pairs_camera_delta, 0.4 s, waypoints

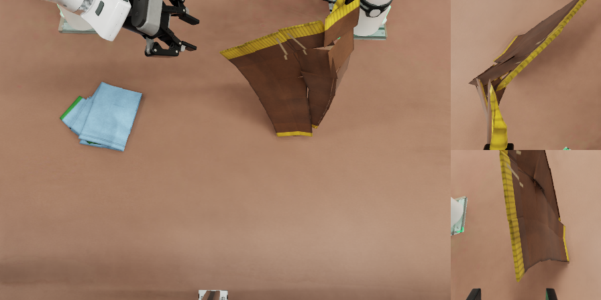R -67 -230 654, 68 9 73, -11 99 -2, 51. L 212 -269 565, 11 26 96, -55 -79 28, 12. Camera 1040, 0 -32 -95

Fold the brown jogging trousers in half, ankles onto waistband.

R: position x=+46 y=-5 z=+35 rotation rx=-11.4 ry=-7.4 rz=-1.6 grip=-1 | L: position x=+0 y=+0 z=+0 rotation rx=-0.1 ry=-0.1 rz=+0.0 grip=-12
